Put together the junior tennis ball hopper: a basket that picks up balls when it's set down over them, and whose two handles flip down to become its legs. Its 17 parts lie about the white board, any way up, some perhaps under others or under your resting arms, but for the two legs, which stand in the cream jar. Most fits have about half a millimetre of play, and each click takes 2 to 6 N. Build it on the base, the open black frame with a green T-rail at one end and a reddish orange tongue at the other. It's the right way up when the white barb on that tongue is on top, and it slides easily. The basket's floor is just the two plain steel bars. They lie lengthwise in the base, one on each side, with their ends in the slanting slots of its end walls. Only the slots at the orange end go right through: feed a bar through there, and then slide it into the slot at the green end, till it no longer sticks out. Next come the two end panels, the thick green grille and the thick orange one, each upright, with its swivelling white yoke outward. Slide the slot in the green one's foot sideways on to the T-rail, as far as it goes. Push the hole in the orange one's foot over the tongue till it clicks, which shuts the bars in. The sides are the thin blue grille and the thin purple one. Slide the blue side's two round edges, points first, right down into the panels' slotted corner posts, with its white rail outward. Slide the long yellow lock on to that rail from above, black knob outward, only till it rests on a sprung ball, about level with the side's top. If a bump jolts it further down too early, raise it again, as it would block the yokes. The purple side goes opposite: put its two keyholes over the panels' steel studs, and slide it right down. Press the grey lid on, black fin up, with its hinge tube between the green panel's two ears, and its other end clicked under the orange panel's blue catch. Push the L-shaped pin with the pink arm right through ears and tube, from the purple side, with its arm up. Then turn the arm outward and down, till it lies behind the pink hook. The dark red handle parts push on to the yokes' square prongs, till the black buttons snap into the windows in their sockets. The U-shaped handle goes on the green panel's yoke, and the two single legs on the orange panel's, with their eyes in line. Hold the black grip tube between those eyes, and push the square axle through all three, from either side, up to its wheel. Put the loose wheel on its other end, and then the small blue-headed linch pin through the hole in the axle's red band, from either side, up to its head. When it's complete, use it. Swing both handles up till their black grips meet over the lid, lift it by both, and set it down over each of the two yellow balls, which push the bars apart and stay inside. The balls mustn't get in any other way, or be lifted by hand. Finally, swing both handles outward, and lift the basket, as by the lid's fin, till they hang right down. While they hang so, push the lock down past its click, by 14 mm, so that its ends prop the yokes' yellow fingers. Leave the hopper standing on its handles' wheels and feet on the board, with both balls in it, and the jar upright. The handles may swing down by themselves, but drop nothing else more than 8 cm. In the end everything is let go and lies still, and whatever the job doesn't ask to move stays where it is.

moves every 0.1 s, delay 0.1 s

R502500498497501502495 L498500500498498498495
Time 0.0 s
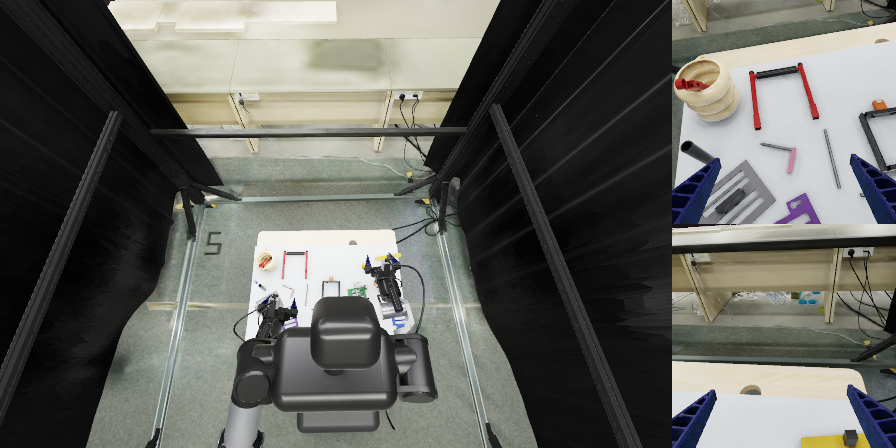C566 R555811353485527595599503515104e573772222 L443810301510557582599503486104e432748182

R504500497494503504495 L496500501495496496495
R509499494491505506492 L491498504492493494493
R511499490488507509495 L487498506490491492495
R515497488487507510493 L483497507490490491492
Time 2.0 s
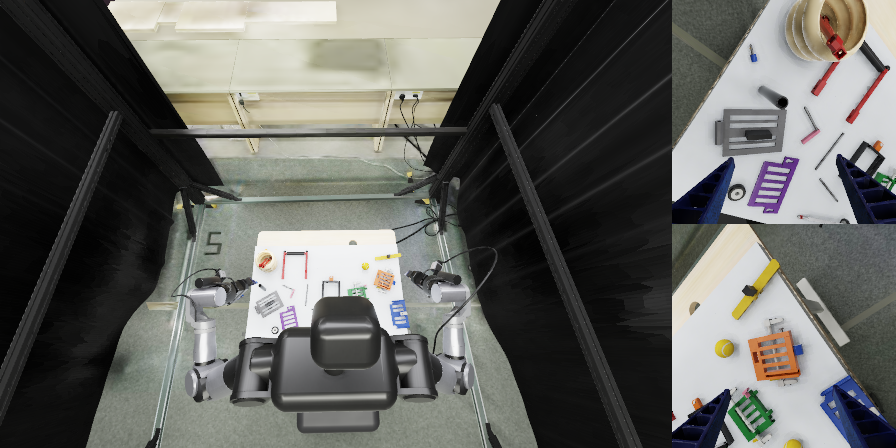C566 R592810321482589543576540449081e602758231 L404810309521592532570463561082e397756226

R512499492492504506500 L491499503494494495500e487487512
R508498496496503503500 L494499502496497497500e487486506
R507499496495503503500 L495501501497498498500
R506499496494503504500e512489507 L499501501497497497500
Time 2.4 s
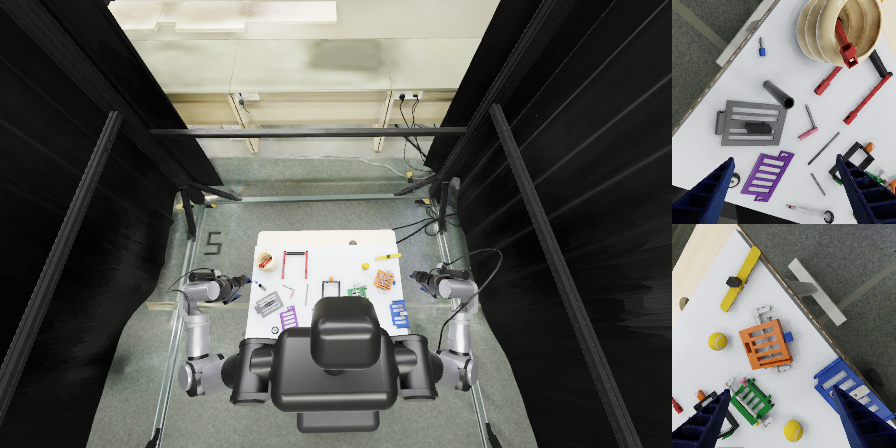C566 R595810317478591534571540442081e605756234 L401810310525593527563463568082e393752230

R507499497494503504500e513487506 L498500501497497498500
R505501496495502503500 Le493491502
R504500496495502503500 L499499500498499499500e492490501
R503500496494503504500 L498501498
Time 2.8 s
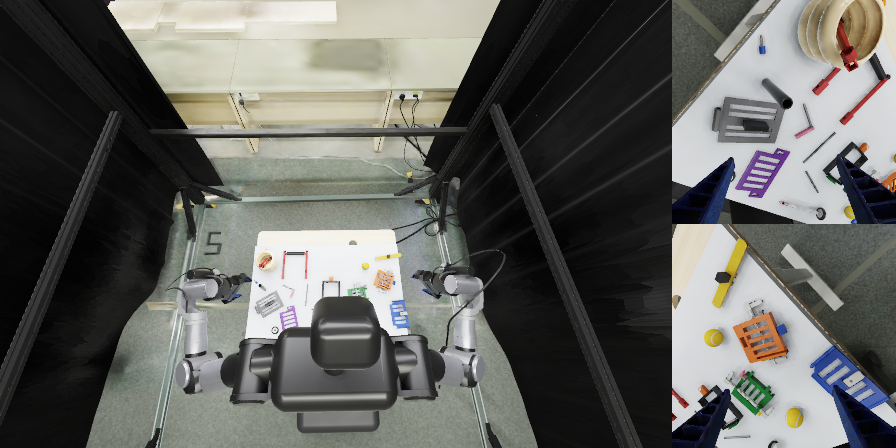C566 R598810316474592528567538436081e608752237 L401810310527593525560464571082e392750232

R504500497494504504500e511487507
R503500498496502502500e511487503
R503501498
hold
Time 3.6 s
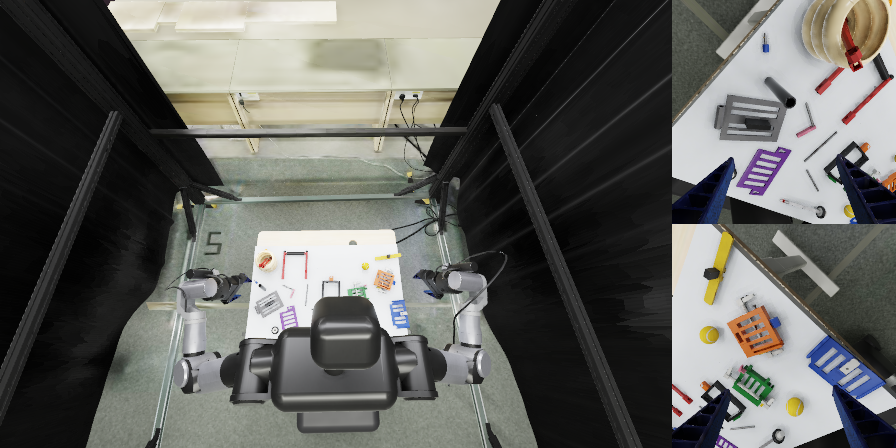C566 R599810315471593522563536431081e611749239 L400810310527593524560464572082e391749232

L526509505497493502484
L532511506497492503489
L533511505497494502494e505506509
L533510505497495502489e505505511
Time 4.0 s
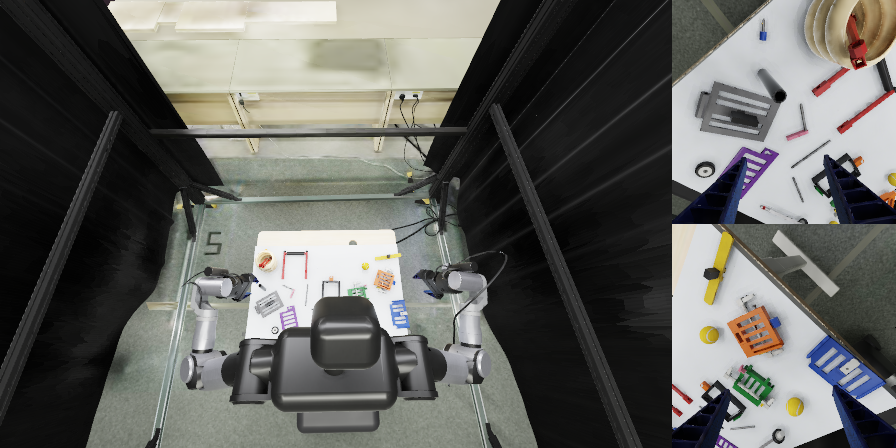C566 R599810315471593522563536431081e611749239 L411814312522595521550471581062e394753235

L532511506497495503489
L535512506498495501494
L535512506498495501489
L535511506498496502489
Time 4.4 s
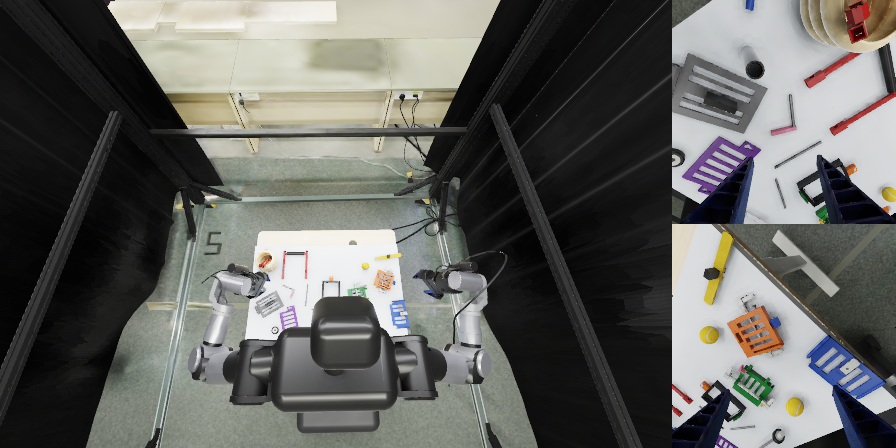C566 R599810315471593522563536431081e611749239 L423819315517597518543476587049e397757240

L535511506498496501494e512508517
L535511506498496501489e512507518
L534512506498496502489
L535512506498496501494
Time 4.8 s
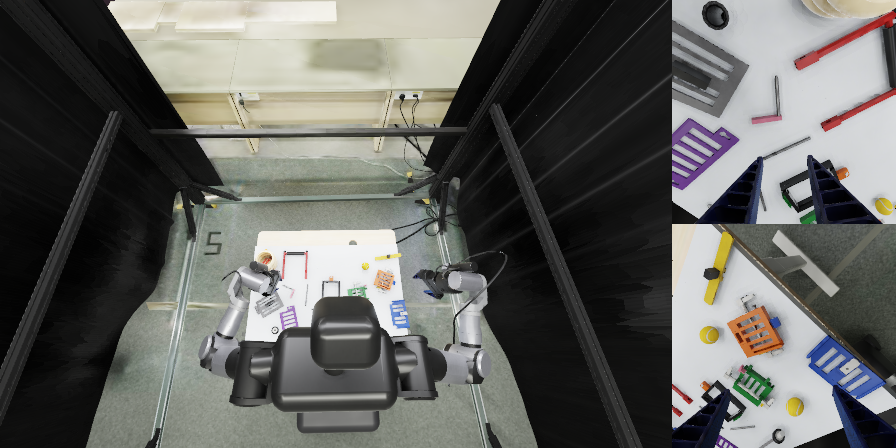C566 R599810315471593522563536431081e611749239 L437824318513598516537480591035e403761247

L534512505498496501500
L533512505497495501500
L534512505497495501500e520506520
L534512506498496502500e520504520
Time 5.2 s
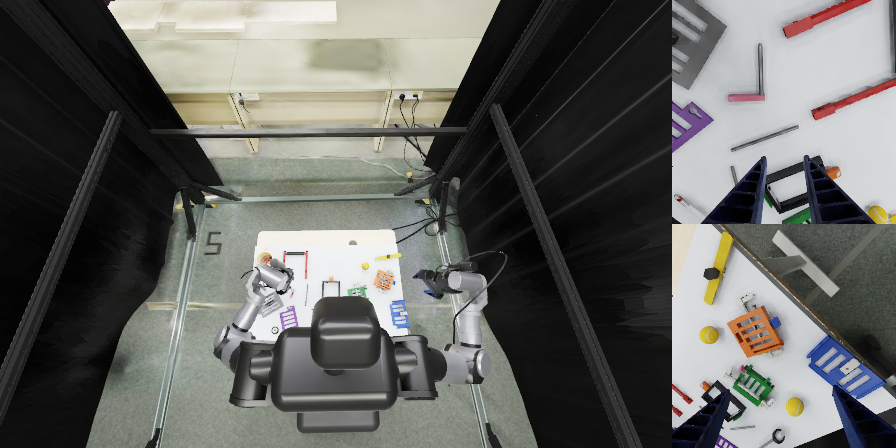C566 R599810315471593522563536431081e611749239 L451829320511599513530484594031e413766254

L534512507498496502500
L534512506498495501500
L533512505498495502500
L533513505497495502500
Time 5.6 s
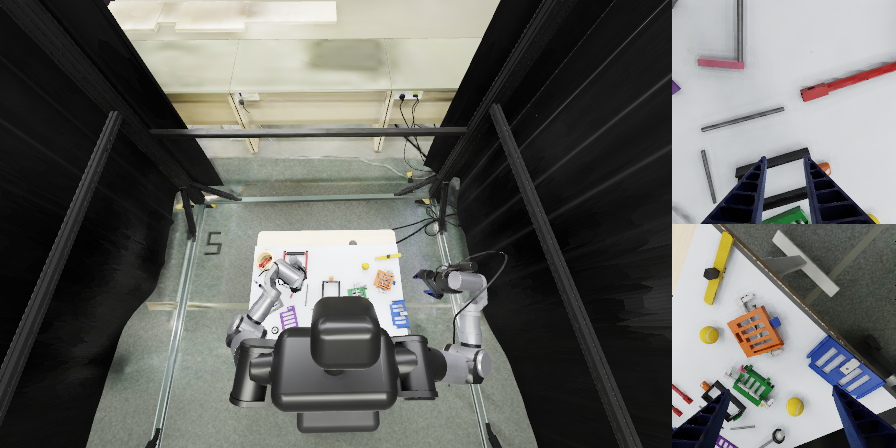C566 R599810315471593522563536431081e611749239 L464835323507599511523488597031e422768262

L533512505497495501500
L533512506497493502500
L532512506497493502500e526493522
L529510505497494502500e521490522
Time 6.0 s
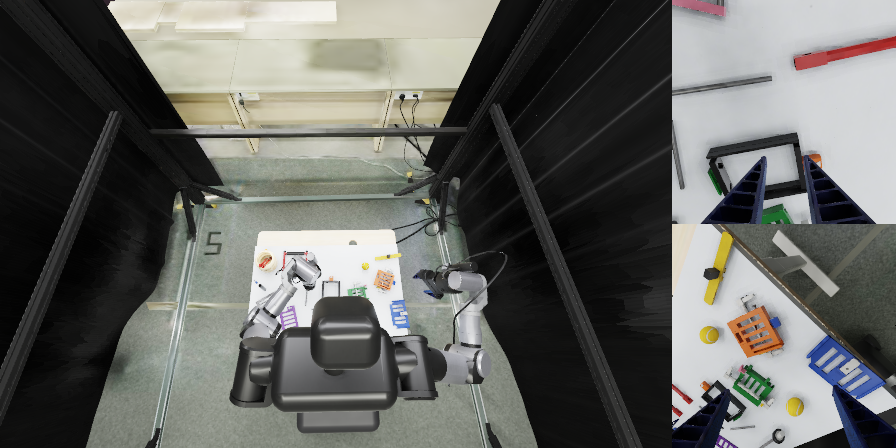C566 R599810315471593522563536431081e611749239 L476839325504600507515493599031e434769268

L518507504498497502500
L516507502498497501500
L513509502498495501500
L513508503499496501500e510492513
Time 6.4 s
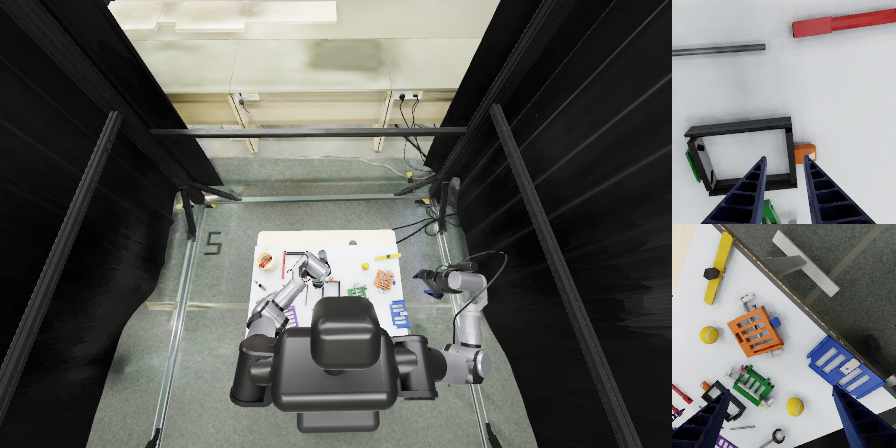C566 R599810315471593522563536431081e611749239 L486843327501600502507497600031e441766275

L510506502499497501500e506491513
L506504503499498502500
L507504501
L505502501
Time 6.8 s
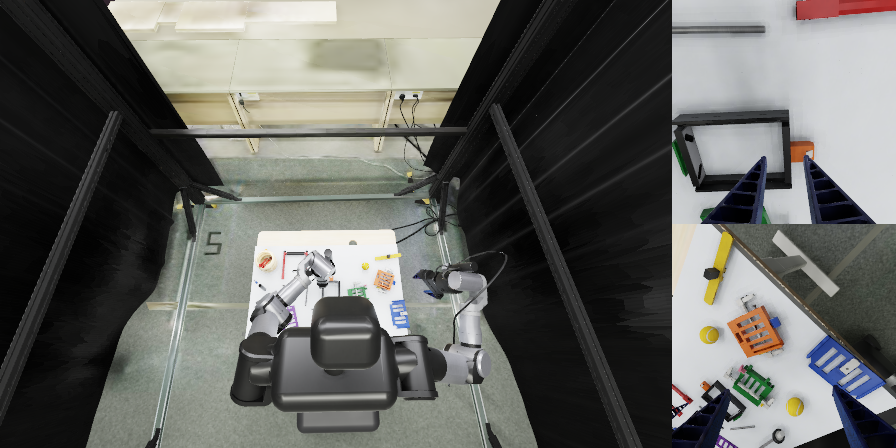C566 R599810315471593522563536431081e611749239 L489846328500600500503500600031e445763279

L502503501e497495506
L502504501e497494508
L500505502500500501500
L501506501
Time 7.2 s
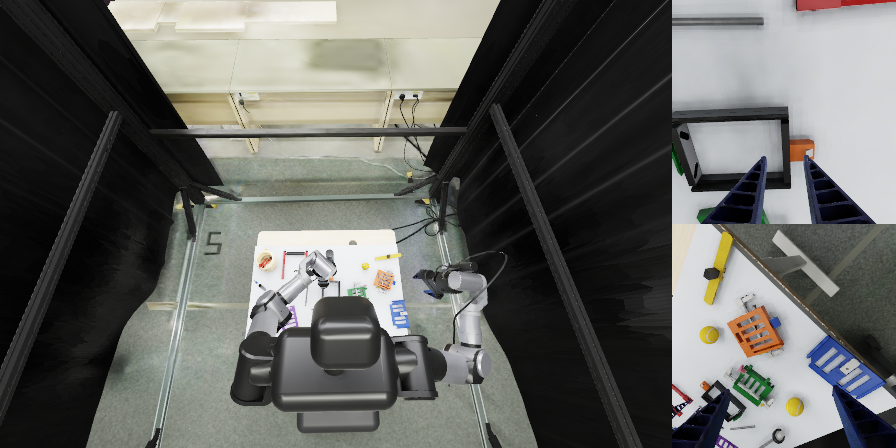C566 R599810315471593522563536431081e611749239 L490847328499600500503500600031e445762281

L503504500
L502502499
L503500500e497498503
L502500500e497498503
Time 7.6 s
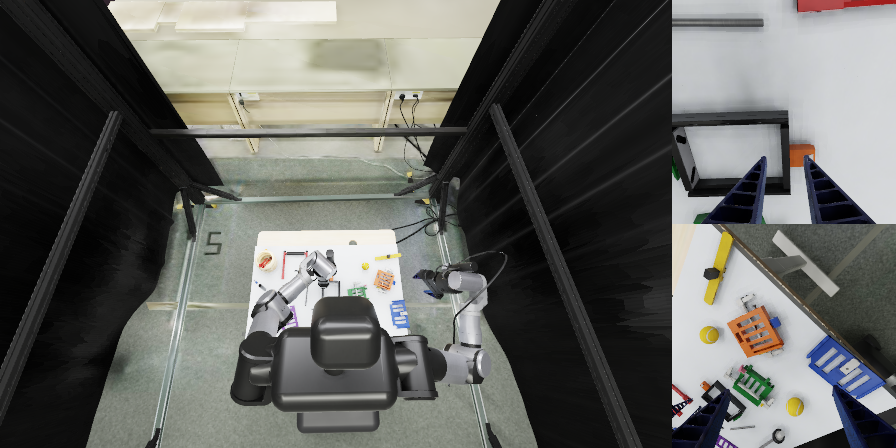C566 R599810315471593522563536431081e611749239 L490848328499600499502501600031e446761282

hold
hold
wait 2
L501502500
L501505500
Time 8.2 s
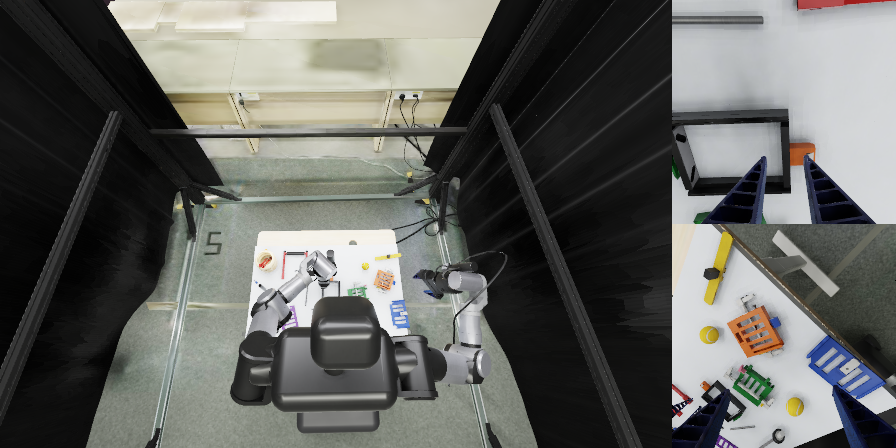C566 R599810315471593522563536431081e611749239 L490848328499600500502500600031e445761282

L500505500
L501504500
L501504500e498497504
L501505500501500499500e497496505
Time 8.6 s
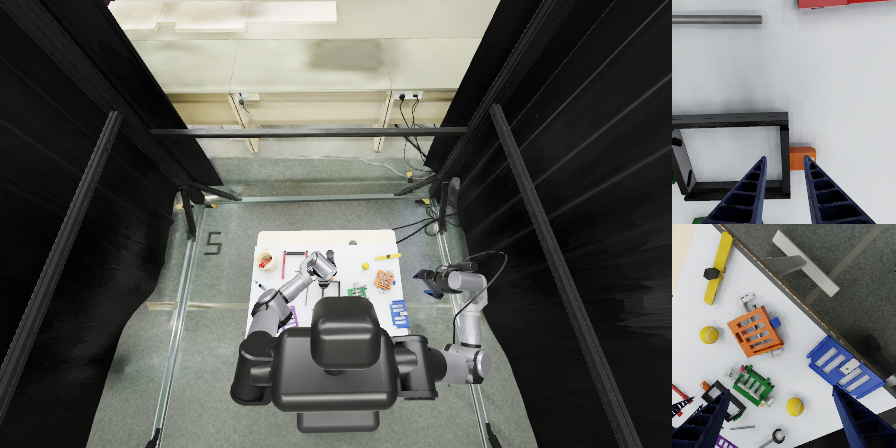C566 R599810315471593522563536431081e611749239 L491850328500600500502500600031e446761282

L498504501
L500504500
L502504500
L501505499
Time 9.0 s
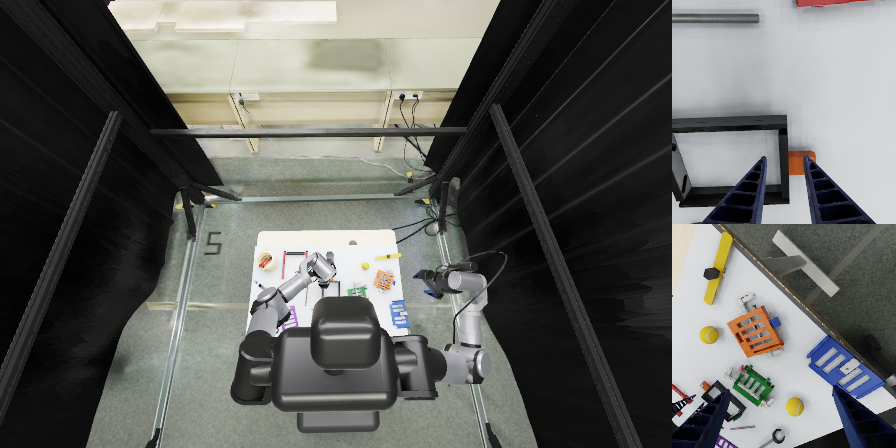C566 R599810315471593522563536431081e611749239 L490852328500600501502499600031e445760283

L501503499
L501504499e501495505
L501505499e502495506
L498505502
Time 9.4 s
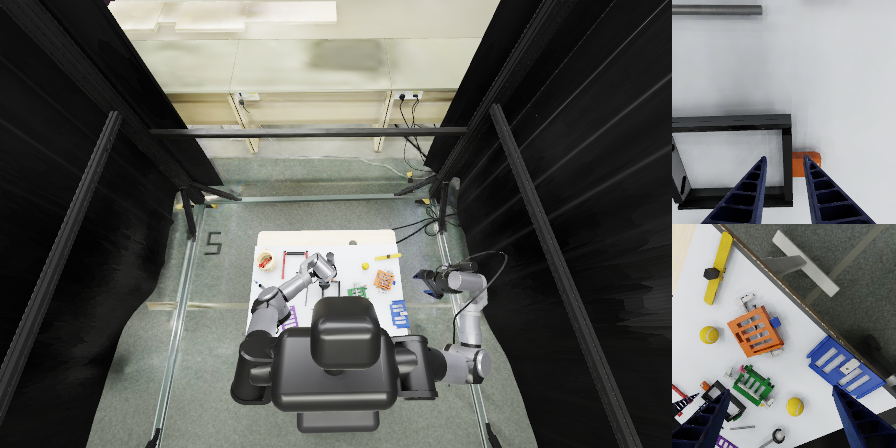C566 R599810315471593522563536431081e611749239 L491854328501600500502500600031e445759284

L500504501
L501504500
L501504500
L501505499
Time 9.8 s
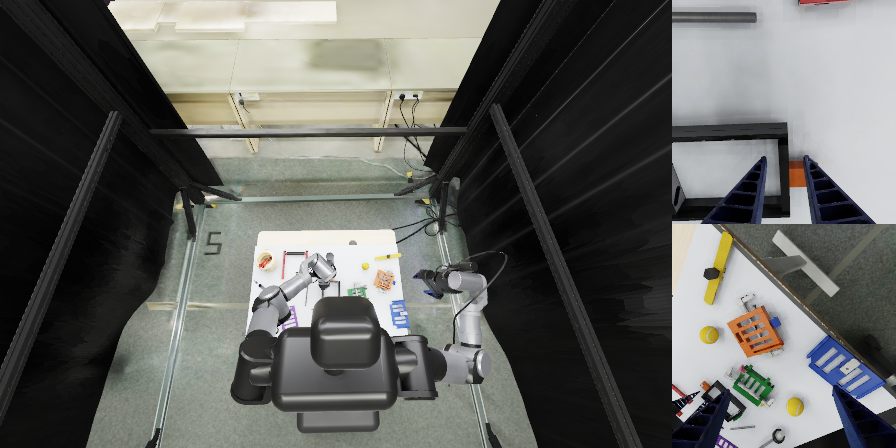C566 R599810315471593522563536431081e611749239 L490856328500600501502499600031e446759284

L502503499
L502504499e503496504
L502505500e504495505
L498504502
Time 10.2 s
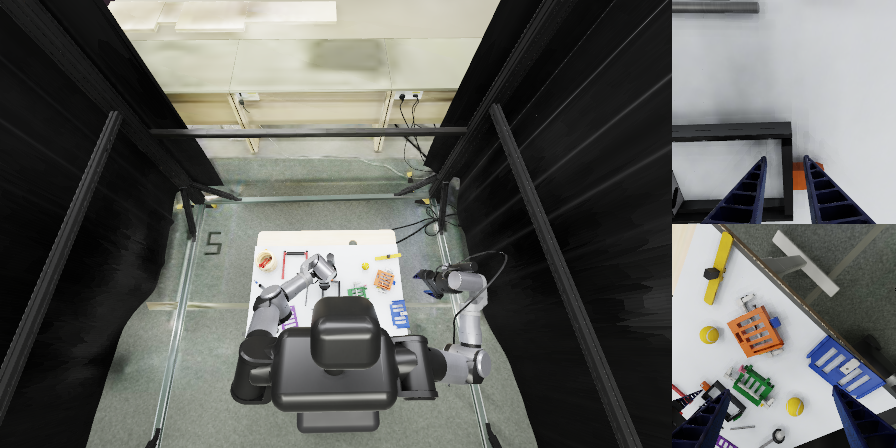C566 R599810315471593522563536431081e611749239 L491857328501600500502500600031e447758285

L498504501
L501504499
L502502499
hold
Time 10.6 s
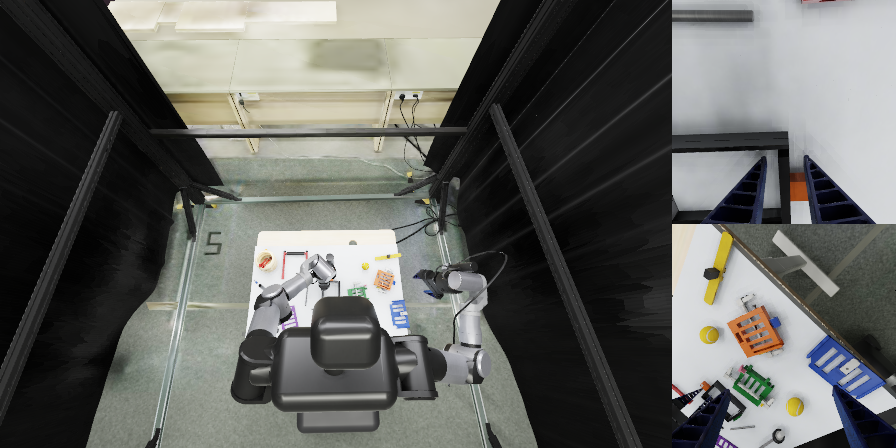C566 R599810315471593522563536431081e611749239 L490859328500600501502499600031e448758285

hold
hold
L501500500500500500470
L501500500500500500470
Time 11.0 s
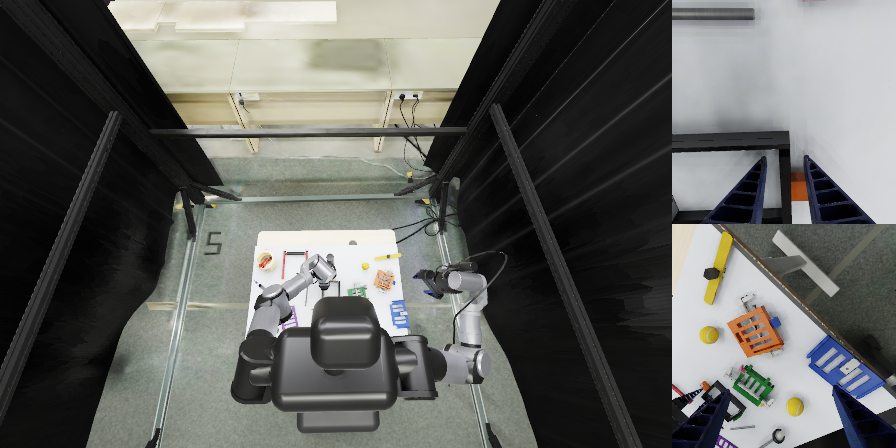C566 R599810315471593522563536431081e611749239 L490859328500600501502499600031e448758285

L501500500500500500484
L501500500500500500493
L500500500500500500493
L500500500500500500493
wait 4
L500494500
L500489500
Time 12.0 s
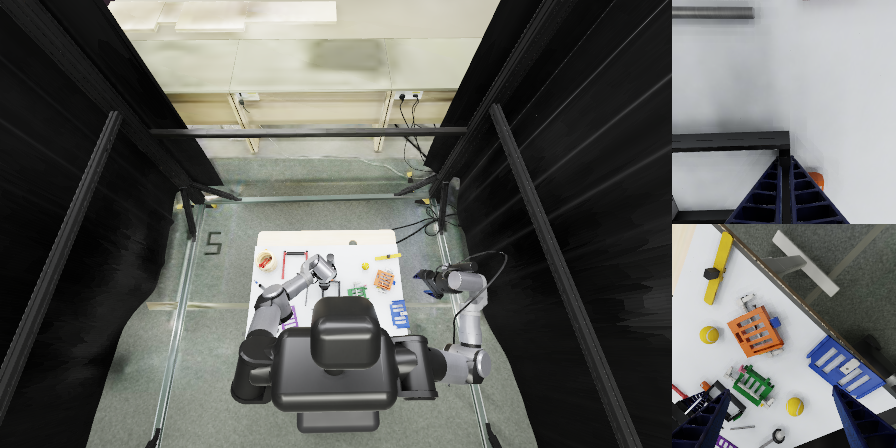C566 R599810315471593522563536431081e611749239 L491859328500600501502499600008e448758285

L500483500
L500478500500501500493
L501483499500508500493
L502490499500514499493
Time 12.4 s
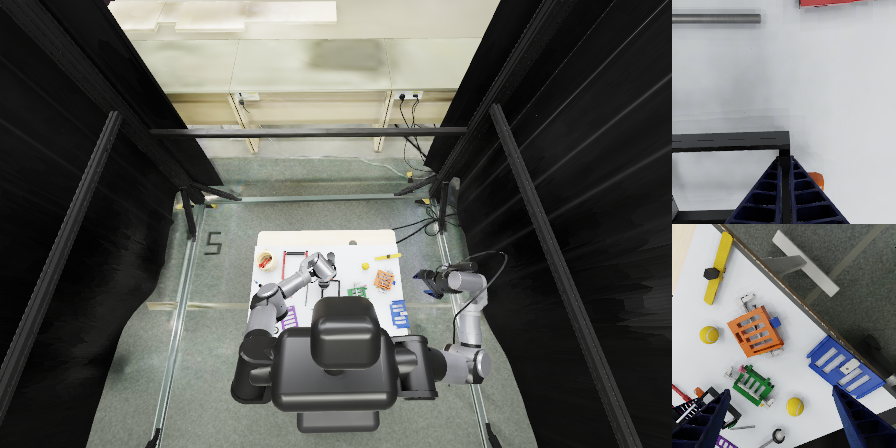C566 R599810315471593522563536431081e611749239 L490853328500600500502500600008e444757286

L501497498500517500493
L500499498500518501493
L501500497500518500493
L502500497500518500493
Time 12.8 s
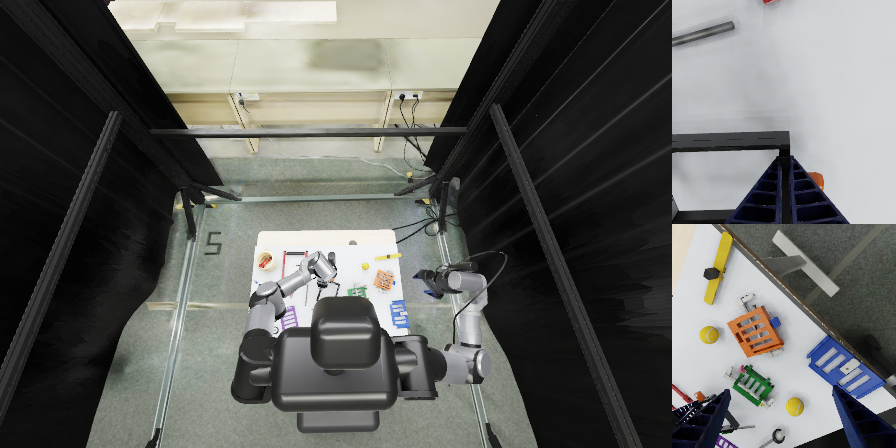C566 R599810315471593522563536431081e611749239 L491851327500600500526500596008e443756287

L501500497500518500493
L502500497500519500493
L501501496500519500493
L501501497500518500493
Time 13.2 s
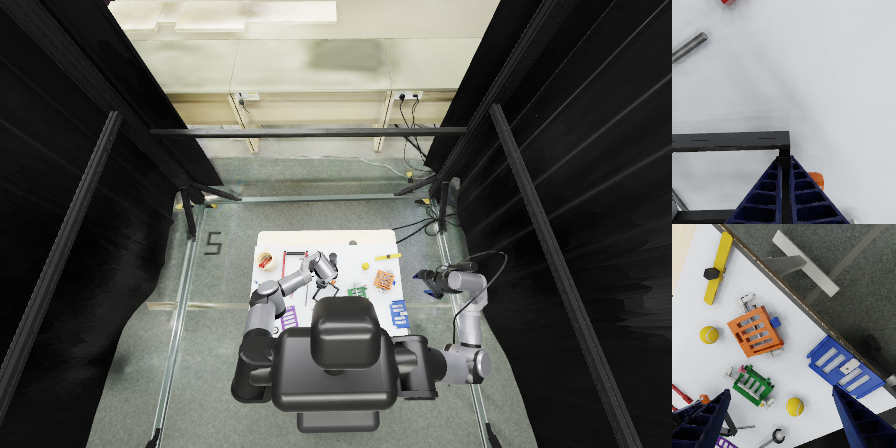C566 R599810315471593522563536431081e611749239 L492851325500600500556500583008e444755288

L502500496500518500493
L502500496501518500493
L503500495500518500493
L502500495500519500493
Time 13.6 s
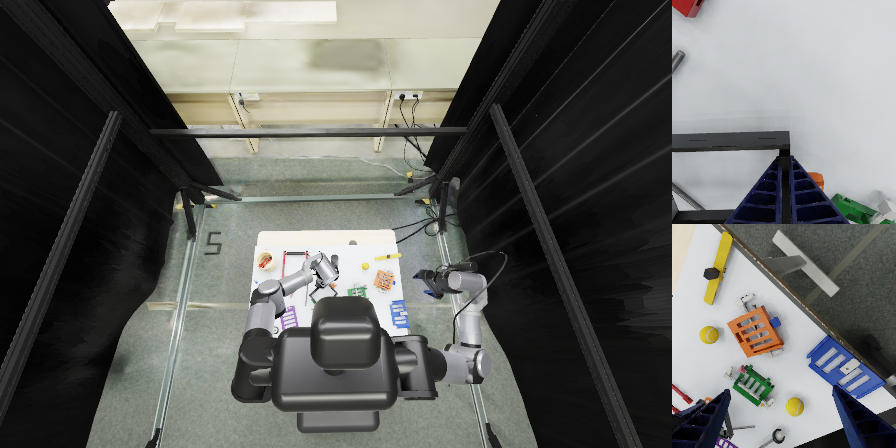C566 R599810315471593522563536431081e611749239 L493851324501600500576499565008e444754289

L503500495500519500493
L504501494500518500493
L504500494500518500493
L504500493500519500493
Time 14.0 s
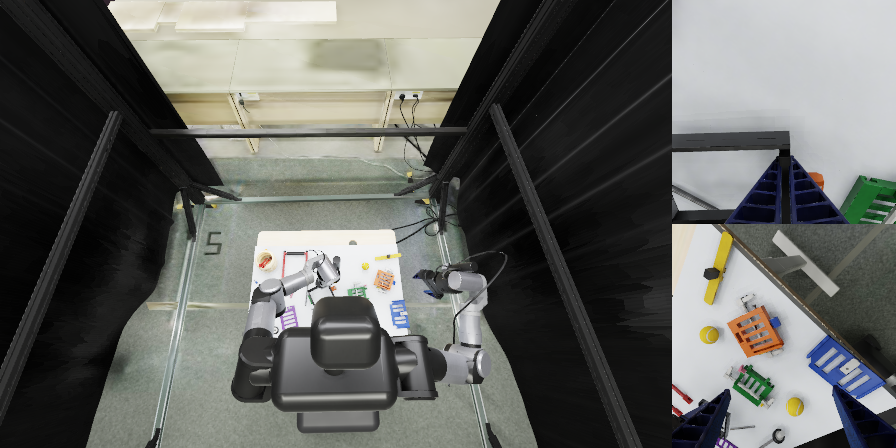C566 R599810315471593522563536431081e611749239 L494851321500600500591500541008e445753290

L504500494500519500493
L505500493500519500493
L505500493500519500493
L505501493500519500493
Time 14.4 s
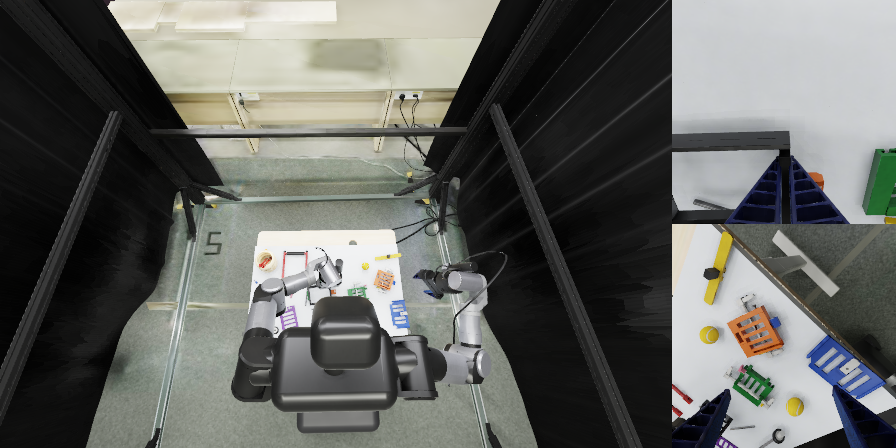C566 R599810315471593522563536431081e611749239 L495852319500600500599500513008e446753290

L504501493500518500493
L504500493500518500493
L505500493500519499493
L505500493500519499493
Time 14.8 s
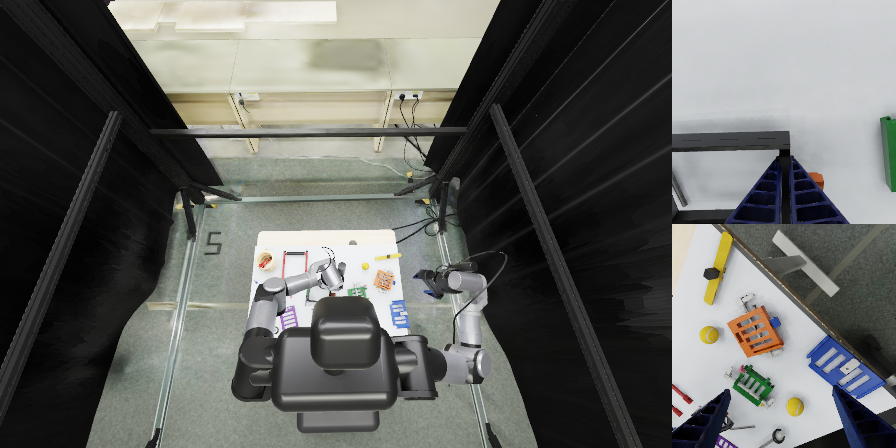C566 R599810315471593522563536431081e611749239 L497852316500600500599500486008e447752291

L504500493500519500493
L504500493500519500493
L505500493500519500493
L504501493500519500493
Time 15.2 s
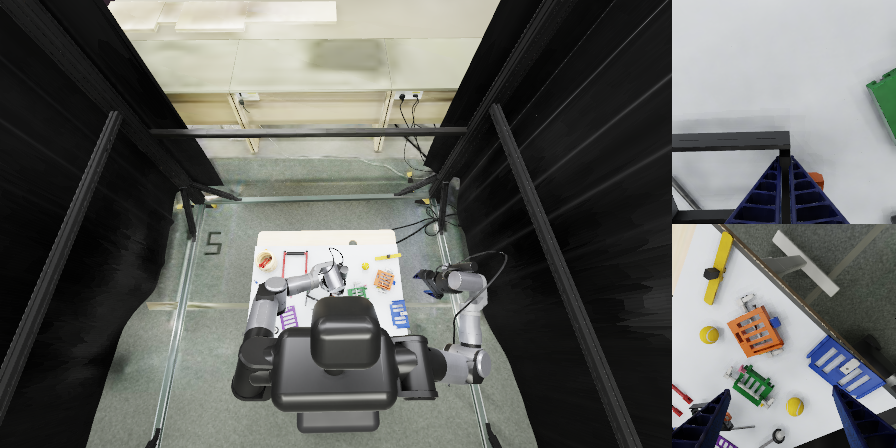C566 R599810315471593522563536431081e611749239 L498852314500600500591500458008e447752291

L505501493500519500493
L504500493500519500493
L504500493500519500493
L504500493500518500493
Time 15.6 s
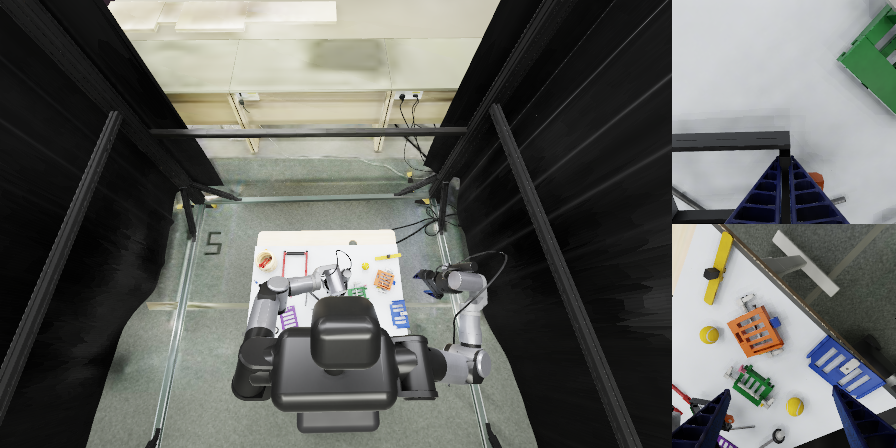C566 R599810315471593522563536431081e611749239 L499853311500600500575500434008e449751291

L504500494500518499493
L504500494500519499493
L502500495500519500493
L503500495500519500493
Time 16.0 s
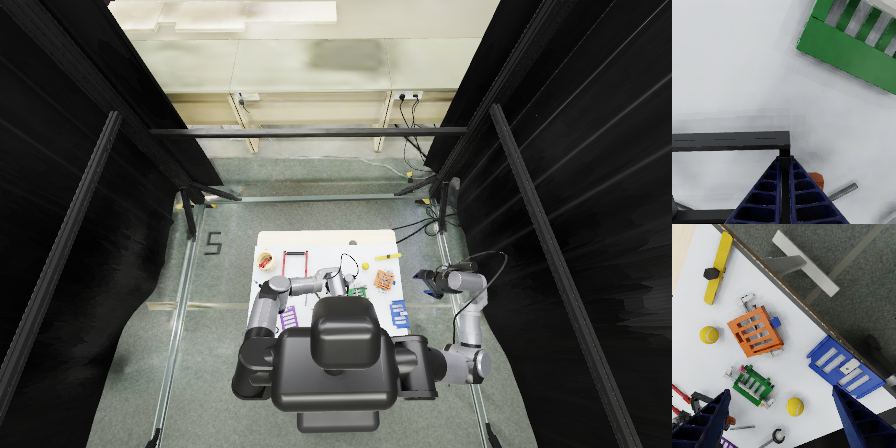C566 R599810315471593522563536431081e611749239 L501853309500600500554500416008e449750292

L504500494500519500493
L503500494500519500493
L503500495500519500493
L503500496500518500493
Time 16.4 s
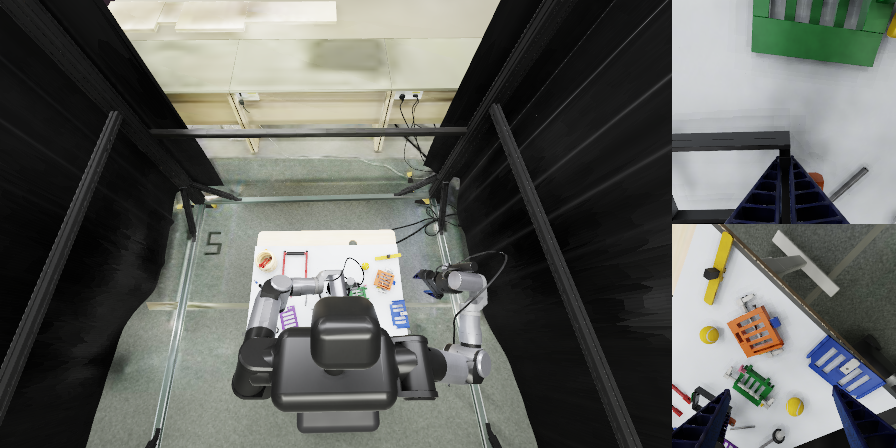C566 R599810315471593522563536431081e611749239 L502853307500600500528500404008e450749293

L503500496500518500493
L503500496500519500493
L503500496500519500493
L502500497500519500493
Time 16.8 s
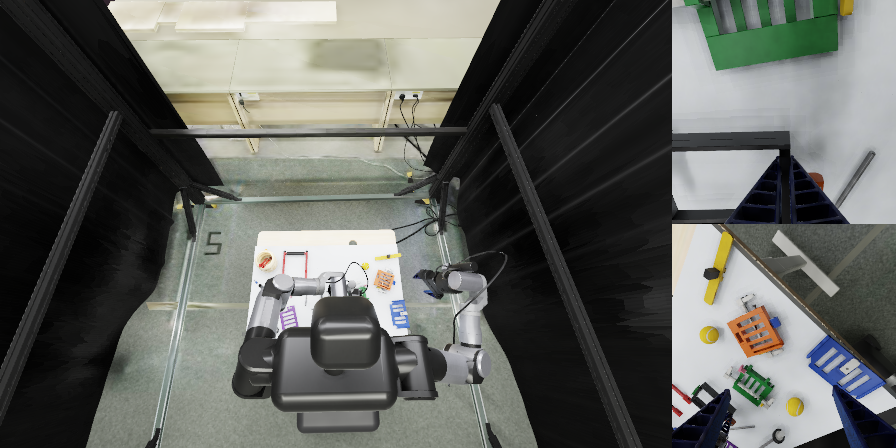C566 R599810315471593522563536431081e611749239 L502853306500600500504500400008e451748293

L502503498500513500493
L501505498500507500493e500506496
L500506499500505500493e499507495
L500504498
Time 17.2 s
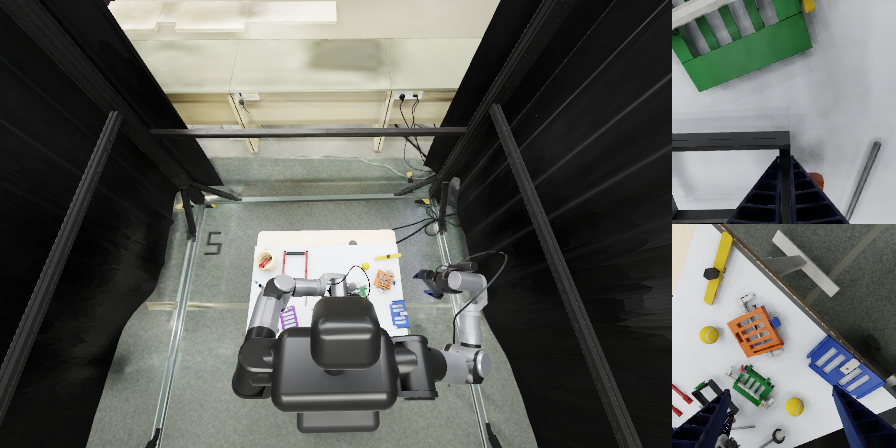C566 R599810315471593522563536431081e611749239 L503855305500600500483500401008e452749293

L501504499
L501505500
L500506500
L499504499
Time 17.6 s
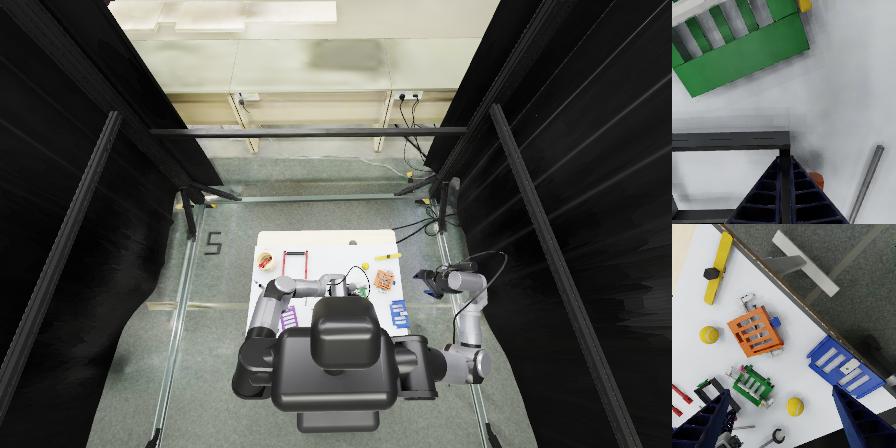C566 R599810315471593522563536431081e611749239 L503856305500600500482500402008e453750292

L499502499
hold
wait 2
L500502499
L501503500
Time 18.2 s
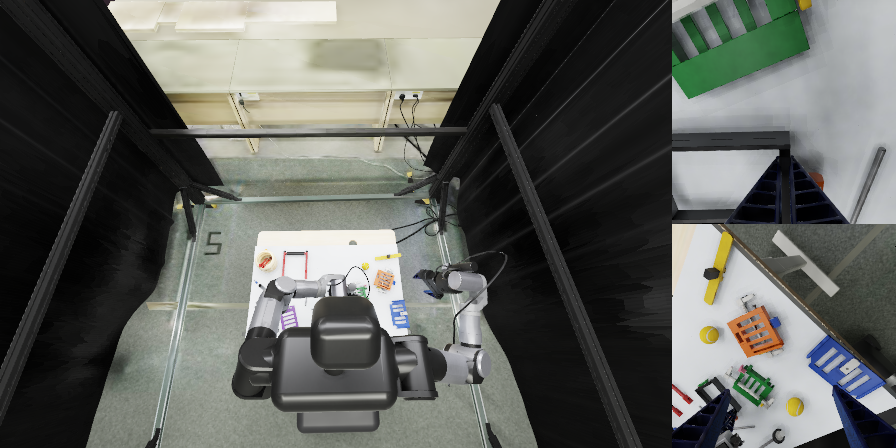C566 R599810315471593522563536431081e611749239 L503857305500600500482500402008e453750291

L501504499
L501505499500500499493
L500504499
hold
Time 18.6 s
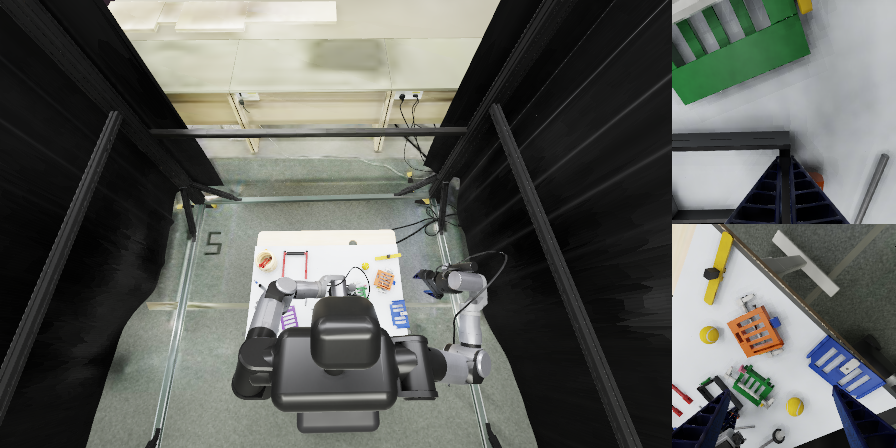C566 R599810315471593522563536431081e611749239 L504859304501600500482500402008e453751291

hold
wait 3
L500500501500500500517
L500500501500500500517
L500500500500499500513
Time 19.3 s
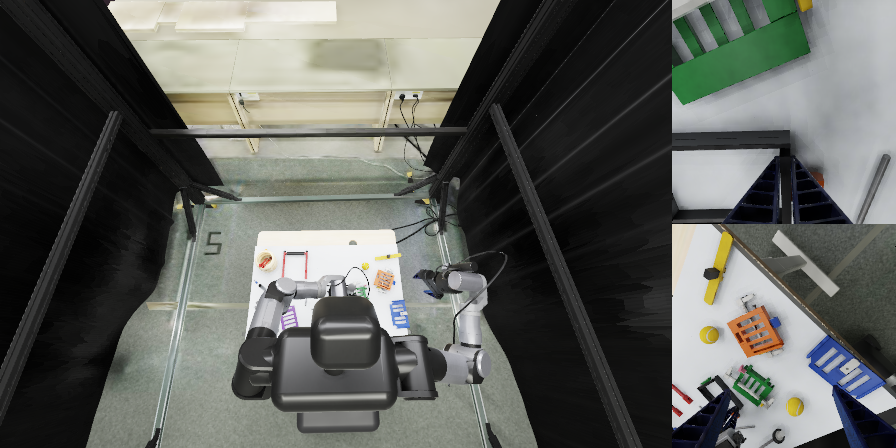C566 R599810315471593522563536431081e611749239 L503859305501600500482500402017e453751291

hold
hold
hold
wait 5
R497501499500496500489 L501495499
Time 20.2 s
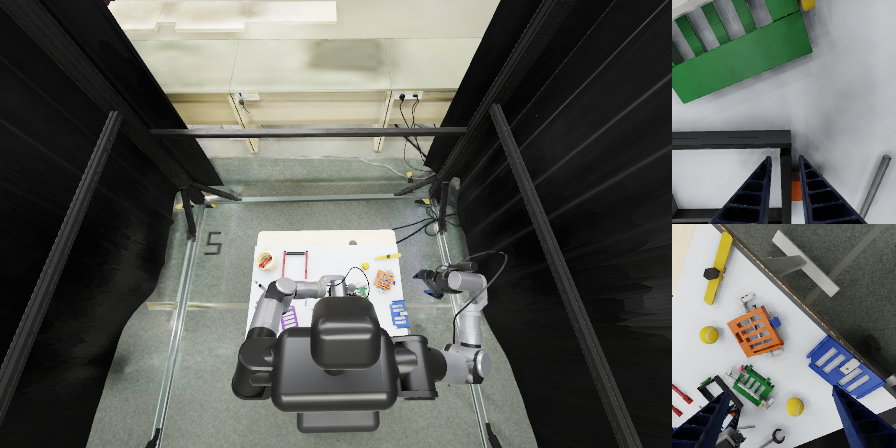C566 R599810315471593522563536431081e611749239 L503859305501600500482500402024e453751291

R494502498501493499489 L501490499
R487504497501487497483 L500482502
R483505496501483496488 L500476502
R478506496501482496483e505494502 L492474501
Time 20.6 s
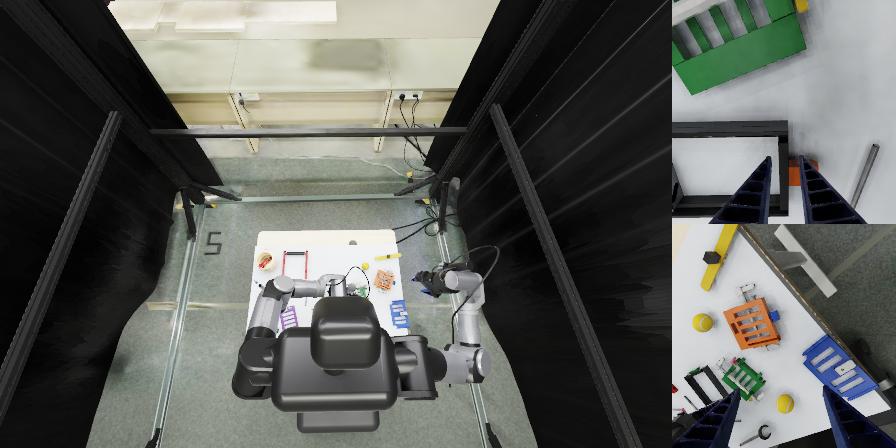C566 R596811314471594520571535438066e611749240 L503855304500600500483500401024e452750292

R476508495502482496489e505494502 L483475500
R475509493501484497483 L473479501
R478508493500486498488 L471482500
R478506495501487498494 L469483500
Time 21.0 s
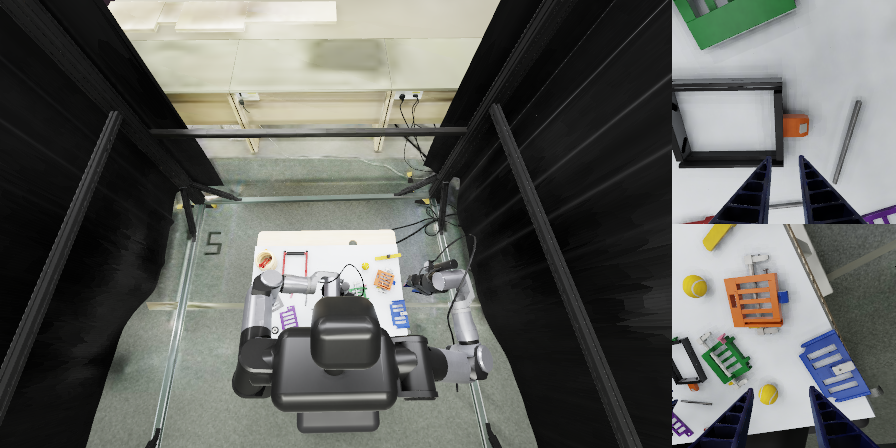C566 R586814311472595514586532461043e612747241 L494845304501600500483500401024e440744296

R487504497501493499500 L483489499e479497499
R484505497501492499489 L483490500e479497497
R479507496501489498489 L474487498
R473508495501488498494 L466485501
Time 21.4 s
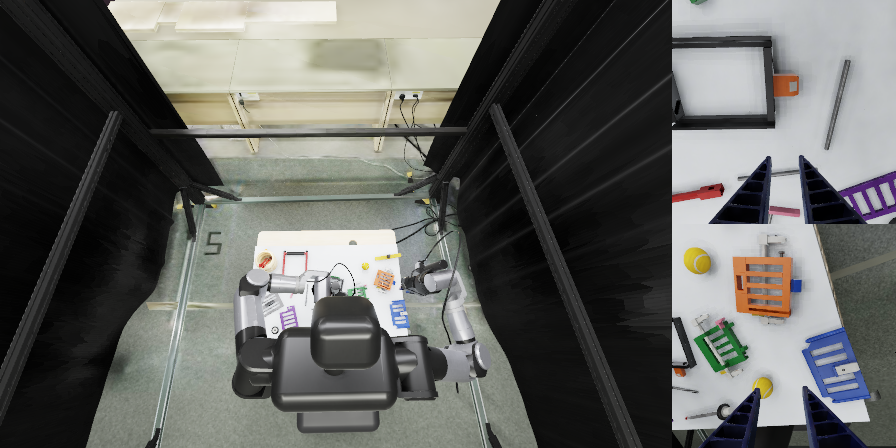C566 R580817309473595512592530473032e612748242 L485840304501600500483501402024e430741296

R484504497501493499500e501499504 L482491499
R483504496501492499500e501499504 L483491498
R478507495501489497500 L474486499
R471509494501487498500 L467484500
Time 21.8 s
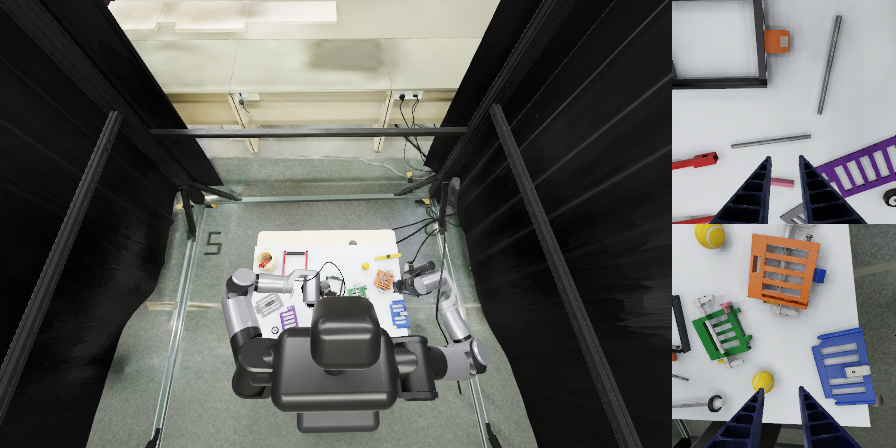C566 R572819307474596509595527486029e611749243 L474835304500600500483501402024e419736295

R482505496500492499500 L483490499
R482505496500493499500 L483491499
R476507495501490498500 L475487500
R469509493501487498500 L468484501e470485485
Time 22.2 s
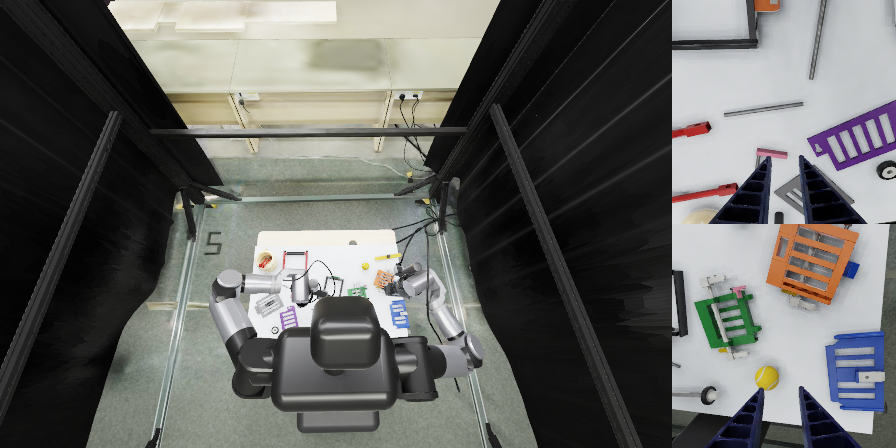C566 R566822305476597507597525497029e609751246 L466831303501600500482500402024e411731292

R481505496501492499500 L483490500e482493490
R481505496501492499500 L482491498
R475508495501490498500 L474487498
R468509492501487498500 L467485500
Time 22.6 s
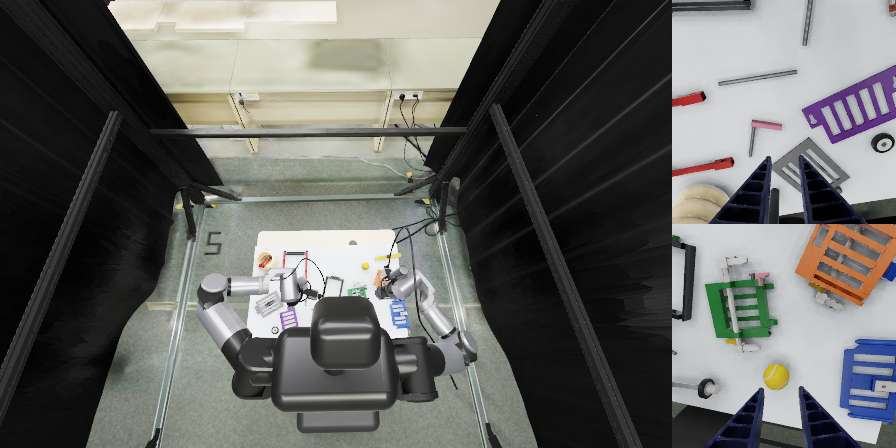C566 R555825302478597505597522513029e606755249 L454825303500600500482501402024e401725287

R481505496501492499500e497501511 L482491499
R480505496500492499500e496501512 L483491499
R476508495501490498500 L475487499
R468510492501488498500 L467485501
